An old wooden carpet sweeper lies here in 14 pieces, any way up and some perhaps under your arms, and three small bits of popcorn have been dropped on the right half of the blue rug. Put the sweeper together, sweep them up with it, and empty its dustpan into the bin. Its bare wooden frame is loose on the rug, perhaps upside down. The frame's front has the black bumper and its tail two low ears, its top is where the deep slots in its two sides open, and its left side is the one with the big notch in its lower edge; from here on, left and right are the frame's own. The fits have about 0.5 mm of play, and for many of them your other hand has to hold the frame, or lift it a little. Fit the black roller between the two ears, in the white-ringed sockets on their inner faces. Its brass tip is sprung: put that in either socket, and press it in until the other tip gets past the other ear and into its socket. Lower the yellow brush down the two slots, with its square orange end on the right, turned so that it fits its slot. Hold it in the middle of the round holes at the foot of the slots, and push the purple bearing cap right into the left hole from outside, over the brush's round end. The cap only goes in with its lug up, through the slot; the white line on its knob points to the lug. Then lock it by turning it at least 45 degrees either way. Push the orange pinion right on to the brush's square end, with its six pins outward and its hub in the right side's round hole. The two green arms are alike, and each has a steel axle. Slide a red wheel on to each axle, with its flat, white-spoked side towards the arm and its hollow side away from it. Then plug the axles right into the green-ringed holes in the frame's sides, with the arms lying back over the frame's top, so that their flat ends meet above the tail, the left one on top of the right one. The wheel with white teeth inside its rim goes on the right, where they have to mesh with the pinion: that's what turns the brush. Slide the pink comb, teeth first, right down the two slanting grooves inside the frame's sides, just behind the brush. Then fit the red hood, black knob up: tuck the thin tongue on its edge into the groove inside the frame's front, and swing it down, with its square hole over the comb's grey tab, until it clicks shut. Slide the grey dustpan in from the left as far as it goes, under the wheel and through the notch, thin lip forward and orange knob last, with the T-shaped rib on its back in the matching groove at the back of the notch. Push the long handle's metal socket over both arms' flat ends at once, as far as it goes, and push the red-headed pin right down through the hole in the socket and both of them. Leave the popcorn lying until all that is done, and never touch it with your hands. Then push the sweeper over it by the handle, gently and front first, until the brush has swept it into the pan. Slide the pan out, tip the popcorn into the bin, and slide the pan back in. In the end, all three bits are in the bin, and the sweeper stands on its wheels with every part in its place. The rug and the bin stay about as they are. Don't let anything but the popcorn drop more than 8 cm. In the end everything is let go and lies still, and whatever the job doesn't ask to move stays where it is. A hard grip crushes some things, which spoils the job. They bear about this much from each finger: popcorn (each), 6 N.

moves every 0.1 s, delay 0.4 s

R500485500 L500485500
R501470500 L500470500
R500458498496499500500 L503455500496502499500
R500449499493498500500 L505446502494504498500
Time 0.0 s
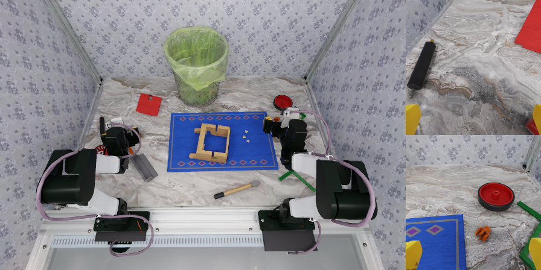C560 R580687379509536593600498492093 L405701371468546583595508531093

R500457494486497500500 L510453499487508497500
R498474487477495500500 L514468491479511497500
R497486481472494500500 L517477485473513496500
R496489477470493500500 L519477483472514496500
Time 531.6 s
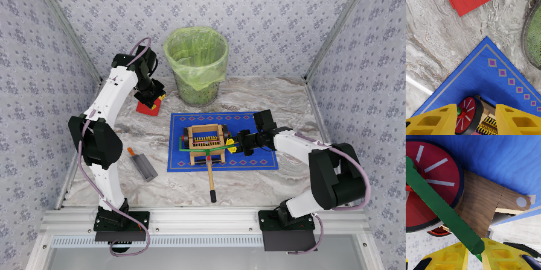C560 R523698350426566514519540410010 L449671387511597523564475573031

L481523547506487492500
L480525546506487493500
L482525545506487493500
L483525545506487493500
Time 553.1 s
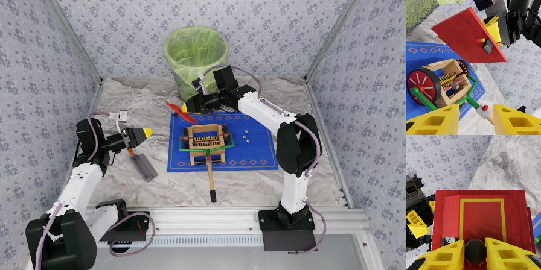C560 R480663370408539493532583545017 L451661347587515547541424449027

R525521492517481489490 L511518485518515516500
R525524491515480488490 L510519487518513517500
R524525491513478489490 L510521488517512517500
R523529490511477489490 L509520491517512518500
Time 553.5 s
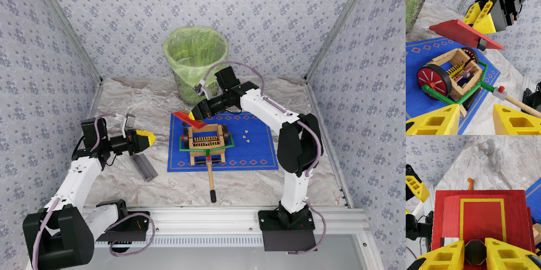C560 R486668368415552491534566567017 L454666344589523538545443431027

R522533490508476489490 L509519493517512518500
R522537489505476489490 L508519495517512518500
R522535488504475490490 L509519495517512518500
R522532487502475491490 L508519496517511518500
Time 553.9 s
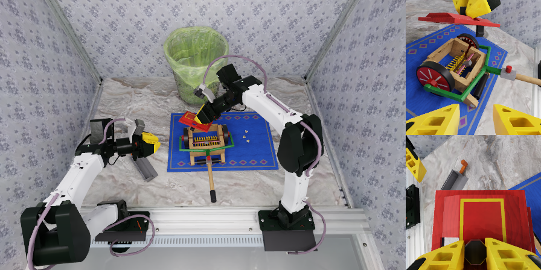C560 R491668366422562489524546585017 L458670341589532531542466416027

R519530488499479493490 L509519497517511518500
R516530490495484494490 L508519499517511518500
R513531492491490496490 L509519501518511518500
R511531495489495498490 L509519504519511518500
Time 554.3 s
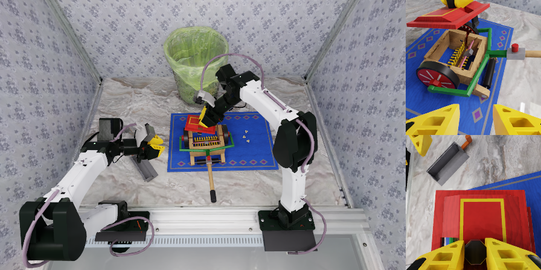C560 R495672364431570482506530595017 L461675340586542527534489407027

R509531497487498499490 L509517506520511518500
R508531497486499500490 L509517508520510518500
R506533496484500500490 L509517509520510517500
R505533495483500501490 L509516510520509516500
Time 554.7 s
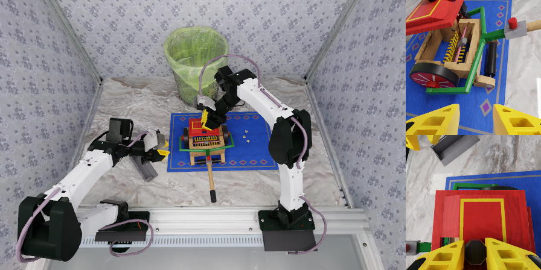C560 R497676362437574476492524597017 L465681339581553524522510403027

R504527494484500502490 L505512509515506511500
R503522493485501502490 L504510509510503508500
R503518492486501502490 L504511508506501505500
R503517492486501502490 L506512505504501504500
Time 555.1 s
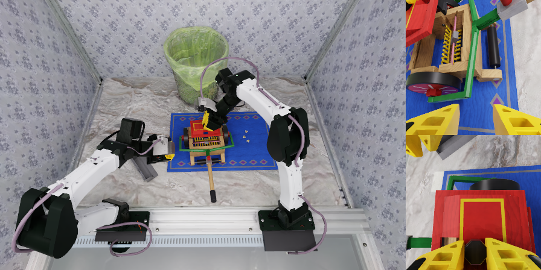C560 R498680364438574474490525596017 L469686339574562524506530405027

R503517492486501502490 L504509503503501502500
R503517492486501502490 L503509502
R503516492487501501490 L503511502
R502511492490501500490 L505513500
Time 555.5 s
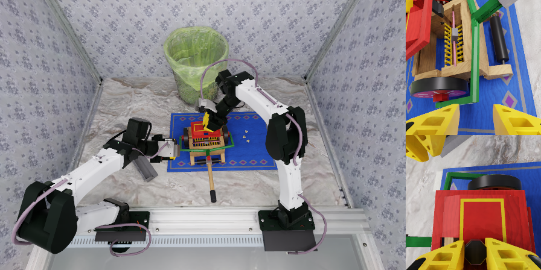C560 R498682364438574473489527596017 L472688342570566528499540408027

R501504493494500500490 L505514499
R500499494496500500490 L503513499
R500499497 L500511498
L499510497497498500500
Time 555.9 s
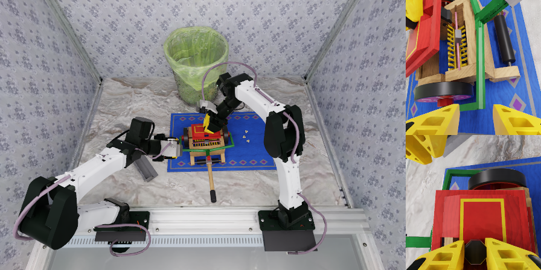C560 R499686364437571468490534594017 L473689344570565529498543410027

L498509496497499500500
L498509495496499500500
L498509495496499500500
L498508496496499500500
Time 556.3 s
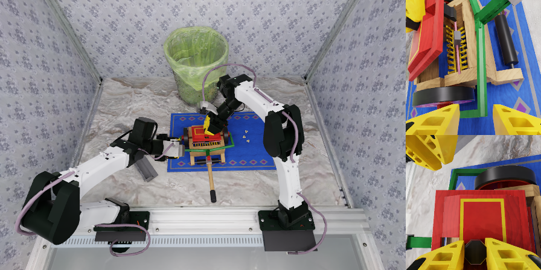C560 R499686362437569464490538592017 L475690344570565530497544410027

L499505497
L500502499
hold
hold
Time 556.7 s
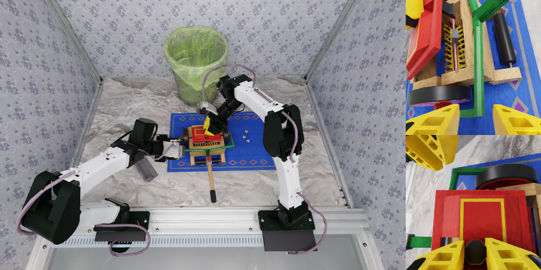C560 R499686362437569464490539591017 L475692344570566529497543410027

hold
hold
hold
hold
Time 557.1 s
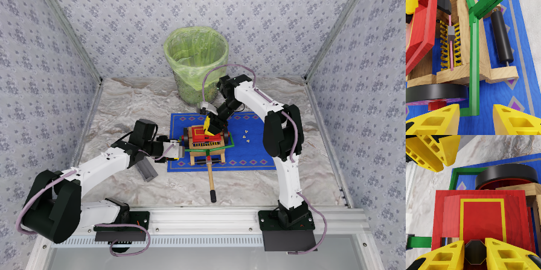C560 R499686362437569464490539591017 L474692343569566528498541409027

hold
hold
L504503502
L507506503500501501500
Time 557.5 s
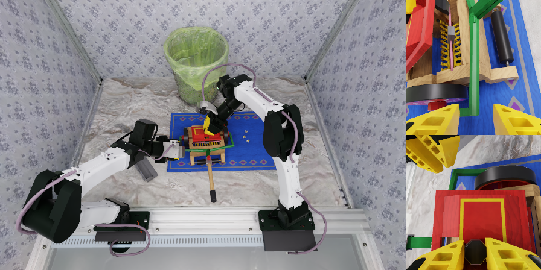C560 R499686362437569464490539592017 L474693343569566528498541409027

L508508504
L508505504
L508503505
L508502506
L508503506
L505502506
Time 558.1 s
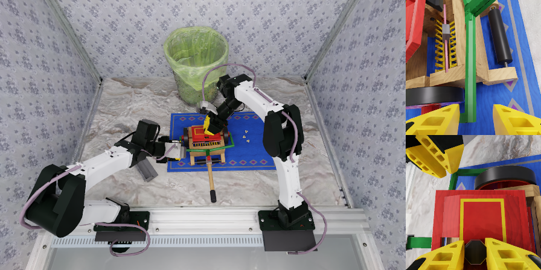C560 R499686362437569464490539592017 L476695344569567526497539408027

L504501506
L504501505
L503501505
L501501504
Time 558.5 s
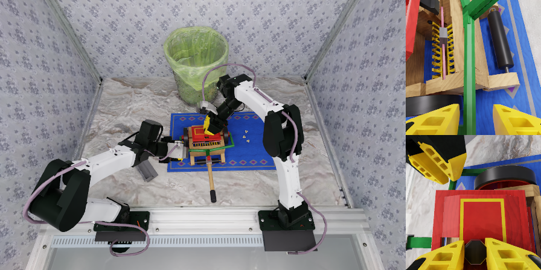C560 R499686362437569464490538592017 L478697344570567525496539408027

L500500504
L500500503
L500500503
L500500503501498502493
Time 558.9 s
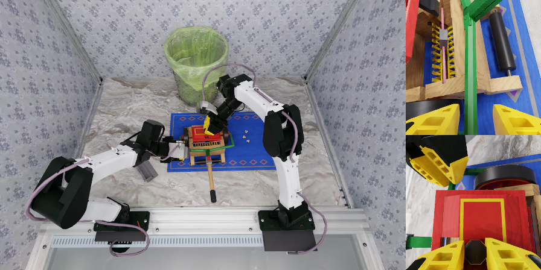C560 R499686362437569464490538592017 L479697345570566526496539408027

L500500502501499501493
L500499502
L500499502
hold
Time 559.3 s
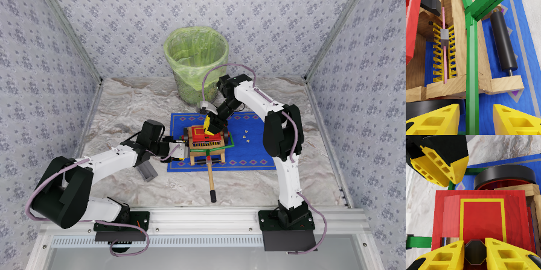C560 R499686362437569464490538592017 L479697345570566526497540408025

hold
L500499501500500500480
L500499501500500500480
L500500500499500500490
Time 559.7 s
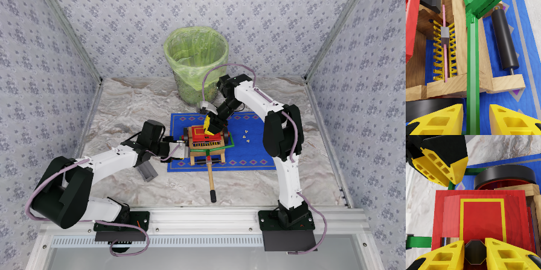C560 R499686362437569464490538592017 L479698345569567527497540409020

L500500500499500500490
L500500500499500500490
hold
hold
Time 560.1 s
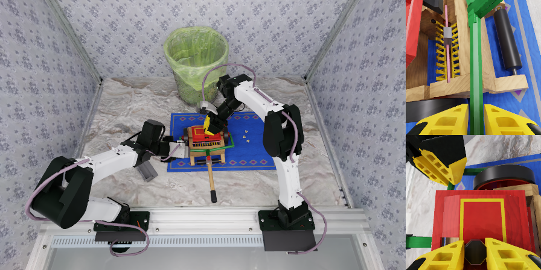C560 R499686362437569464490538592017 L479697346569567528497541409012

hold
hold
hold
hold
hold
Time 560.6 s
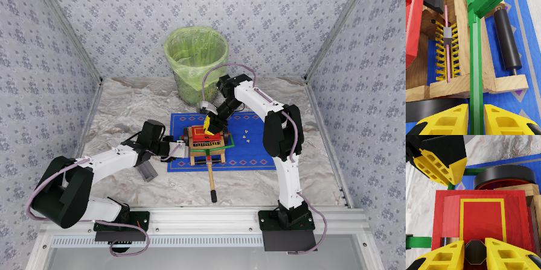C560 R499686362437569464490538592017 L479697346569567528497541409011

hold
R499501499
R499502499
R497503498501499500490
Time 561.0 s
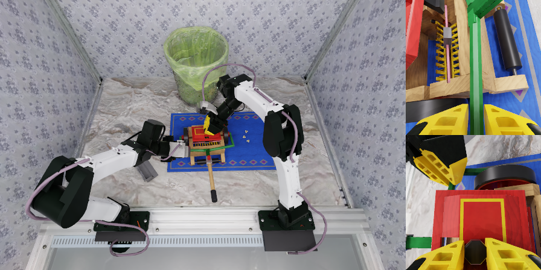C560 R499686362437569464490538592017 L479697346569567528497541409011

R497505498
R497507499
R497508499501499499490
R498508498
R498509498
R501508500
R503508502500500499490
R504508502
R505506501
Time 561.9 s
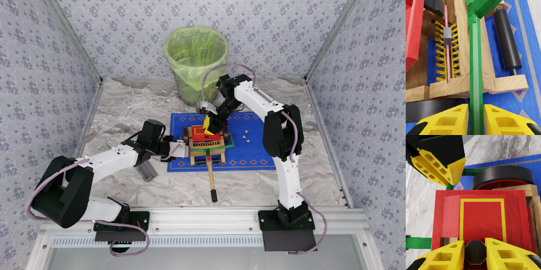C560 R499686362437570465490537592017 L479697346569567528497541409011

R504506500
R504506500
R502506499
R500506497501499499490
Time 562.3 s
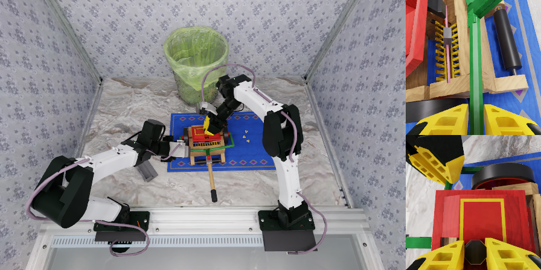C560 R499687363438570465490537592017 L479697346569567528497541409011

R499507497501499497490
R499508497501499496490
R500508499501499496490
R499507498501499496490
R498506498500500497490
R498505499
R498504499
R498503499
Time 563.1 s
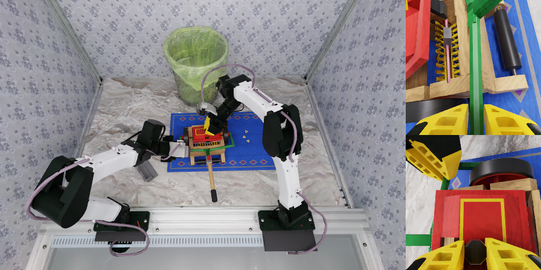C560 R500688363440572465491536593017 L479697346569567528497541409011

R498503499
R499503500
R499502500
R500502500
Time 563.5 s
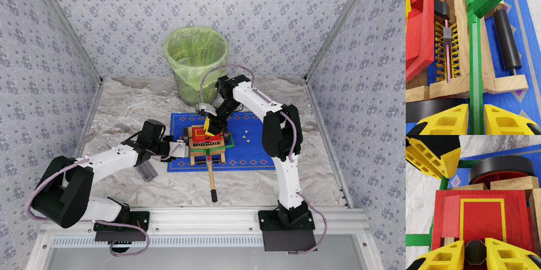C560 R500689362441573465491537593017 L479697346569567528497541409011

hold
hold
hold
hold
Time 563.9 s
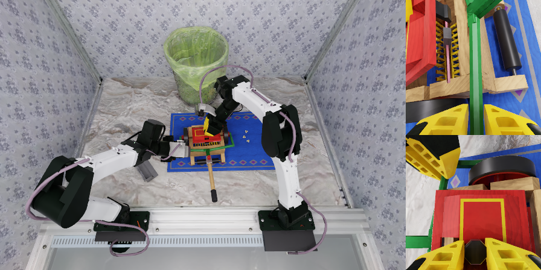C560 R499689362442574466491537593017 L479697346569567528497541409011

R501502499500500499490
R501503499
R501504499501500498490
R500503499501500497490
R500502499
R500500500
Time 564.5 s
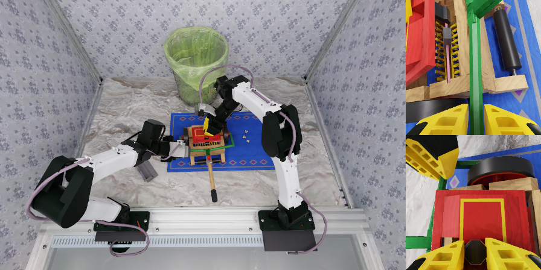C560 R499689363442574466492536593017 L479697346569567528497541409011

R499500501
R499499501
R498499501
R498499501
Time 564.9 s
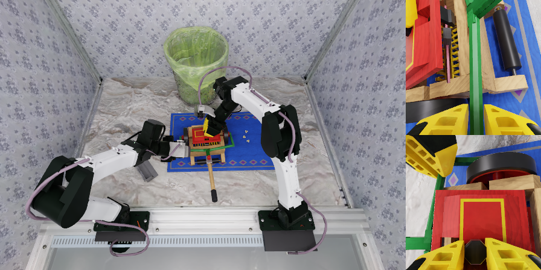C560 R499690362443575466492536593017 L479697346569567528497541409011

R501499503501501502490
R503499505501501503490
R503500506501501504490
R502498505501501504490
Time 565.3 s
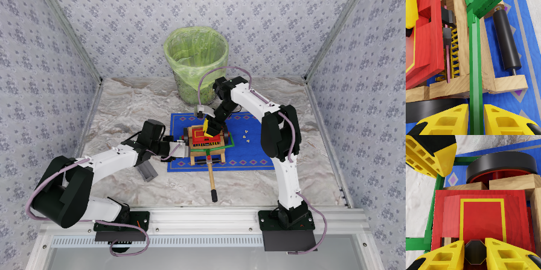C560 R499691362444575466493536593017 L479697346569567528497541409011

R502497504501501504490
R501497504501501504490
R501495504501501504490
R501494504501500504490
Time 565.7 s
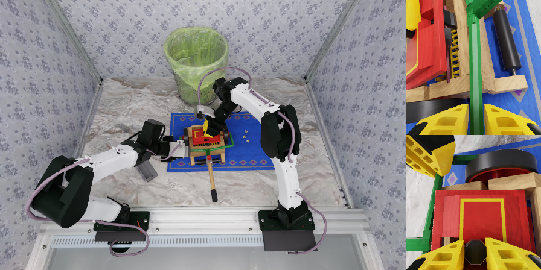C560 R499691362444576466493536593017 L479697346569567528497541409011

R501493503501500504490
R501493503501500504490
R501494503501500503490
R501495501
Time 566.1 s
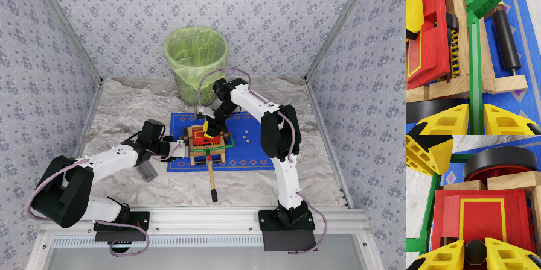C560 R499692362444576466493536593017 L479697346569567528497541409011

R501496501
R501497500
R501497500
R500497500
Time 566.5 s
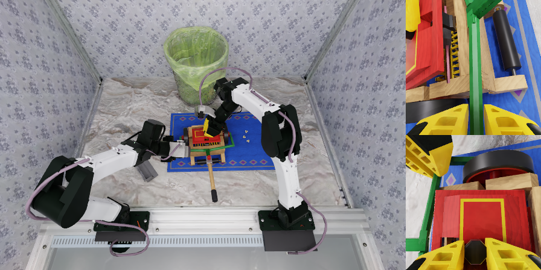C560 R499692363442574467492536593017 L479697346569567527497541409011

R500497500
R500497500
R500497500
R500497500
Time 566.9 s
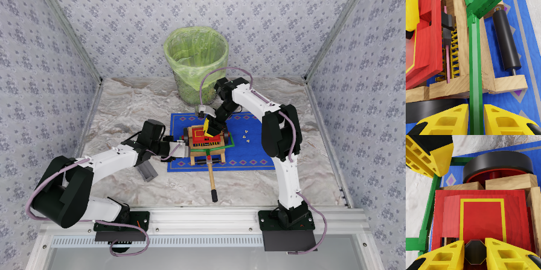C560 R499692363441574467492535593017 L479697346569567527497541409011

R500497500
R500497500
R500497500
R500497500
R500497500
R500496500
R500495500
R500494500
R500494500
R500495500
R500496500
R500496500
R500497499
R500497499
R500498499
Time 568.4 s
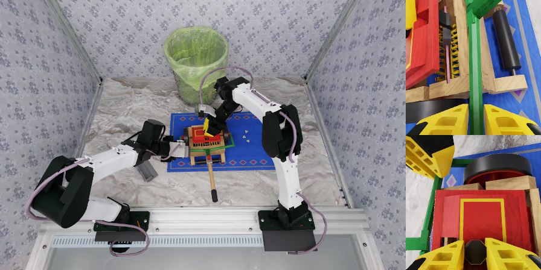C560 R499691363441574467491535593017 L479697346569567527497541409011

hold
hold
hold
hold
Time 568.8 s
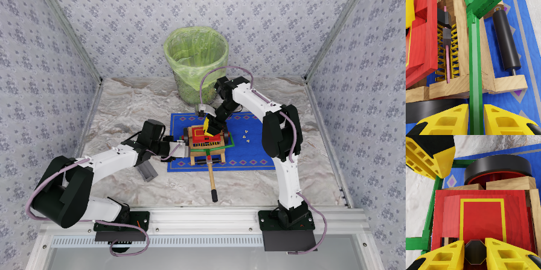C560 R499690363441574467492535593017 L479697346569567527497541409011

R500500501
hold
R500501502
R501502502
R501503502
R501504502
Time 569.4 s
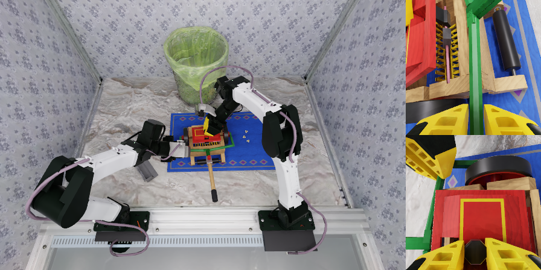C560 R499690363441574467492535593017 L479697346569567527497541409011

R501505502
R501506502
R501506502
R501507502
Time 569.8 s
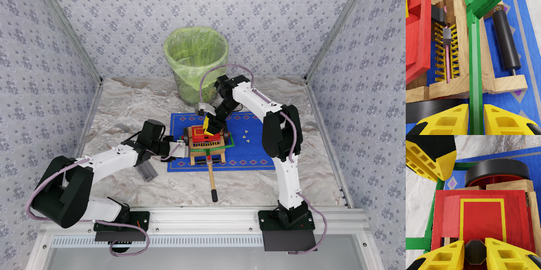C560 R499689363441574468491534594017 L479697346569567527497541409011

R501508503
R501508503
R501509503
R501511501
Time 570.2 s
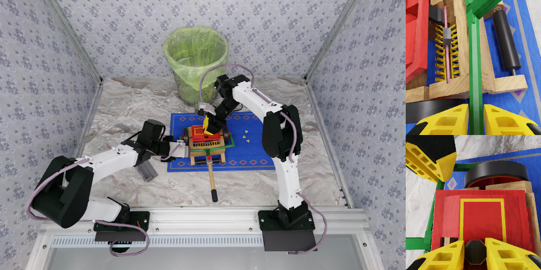C560 R499688364441574468491534594017 L479697346569567527497541409011

R501512500
R501512500
R501512500
R500511500
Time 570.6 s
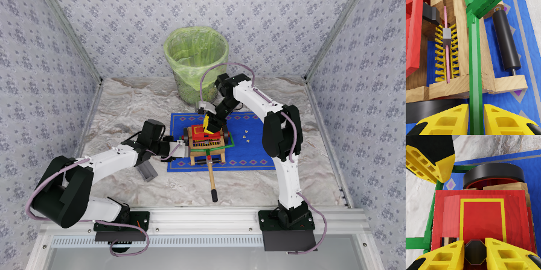C560 R499687365440574469492533594017 L479697346569567527497541409011

R500508500
R500505500
R500505500
R500505500
R500505500
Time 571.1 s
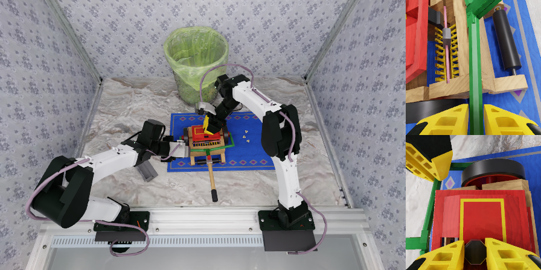C560 R499689365441574468492534594017 L479697346569567527497541409011

R500505500
R500504500
R500504500
R500504500
R500504500
R501504500
R499504497
R497504494499499499490
R497503493498499498490
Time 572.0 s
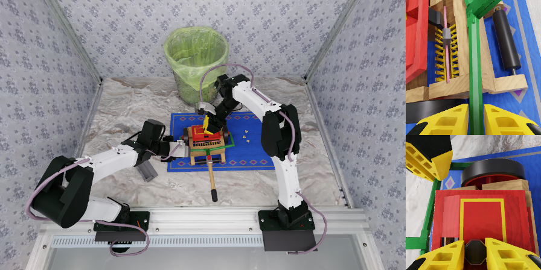C560 R499689365441574468491534594017 L479697346569567527497540409011

R497503491498498497490
R499503492497499497490
R499503491497499497490
R499504491497499497490
R499505491497499497490
R499505491498499497490
R499506491498499497490
R501506493497500498490
R503506495497500498490
R503506495497500499490
R503506494497500500490
R501506493497499500490
R501506493497499500490
R501506493497499499490
R501506493497500499490
R501506493497500499490
R501506493497500499490
R501506493497500499490
R501506493497500499490
R501506493497500499490
